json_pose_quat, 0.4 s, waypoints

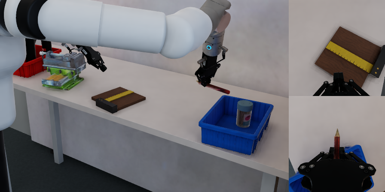R 590 -331 145, 34 22 -92, 93 -25 28, 11. L 566 87 107, 29 -61 -74, -90 -43 0, 0. Camera -476 -856 609, 74 54 -40, 59 -81 0
{"right": {"position": [0.590, -0.331, 0.145], "rotation": [0.018, 0.765, 0.611, 0.205], "gripper": 0.011}, "left": {"position": [0.566, 0.087, 0.107], "rotation": [0.192, 0.789, -0.498, 0.305], "gripper": 0.000}}

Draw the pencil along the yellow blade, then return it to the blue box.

{"right": {"position": [0.558, -0.436, 0.115], "rotation": [-0.062, 0.852, 0.452, 0.256], "gripper": 0.000}, "left": {"position": [0.567, 0.088, 0.109], "rotation": [0.193, 0.788, -0.497, 0.307]}}
